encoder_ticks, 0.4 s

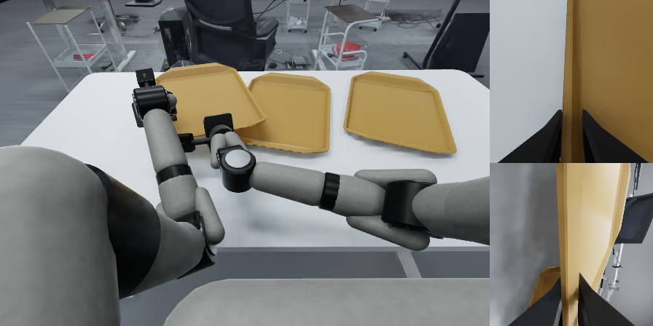R joints -32 4 -68 -93 -56 56 -25, 586 145 78, 86 26 -44, 42 11 90, 8. L joints -13 -13 21 -105 -22 64 -11, 665 320 72, 75 23 -62, 30 -95 1, 17. Torso joints 480. Base. Camera 65 61 490, 69 1 -72, 0 -100 -1
1680,2092,1272,995,1407,2685,1766,8,1906,1898,2287,852,1794,2778,1918,17,480,0,0,2048

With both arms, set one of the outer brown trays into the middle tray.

1689,2145,1254,922,1392,2856,1750,0,1894,1902,2181,901,1795,2772,1875,0,480,0,0,2048
